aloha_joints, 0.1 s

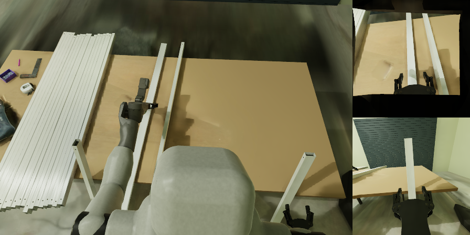R joints -40 6 30 -69 44 -52 55, 208 -420 57, 99 2 12, 2 -100 0, 71. L joints -32 10 10 -65 -17 51 3, 653 245 65, 70 -3 -71, -4 -100 0, 71. Camera -69 36 1072, 54 5 -84, 9 -100 0
[-0.563, 0.172, 0.175, -1.135, -0.292, 0.890, 0.049, 0.98, -0.706, 0.105, 0.519, -1.206, 0.769, -0.911, 0.958, 0.98]

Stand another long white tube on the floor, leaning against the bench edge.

[-0.616, 0.172, 0.197, -1.051, -0.289, 0.867, 0.033, 1.00, -0.706, 0.105, 0.519, -1.206, 0.769, -0.911, 0.958, 1.00]
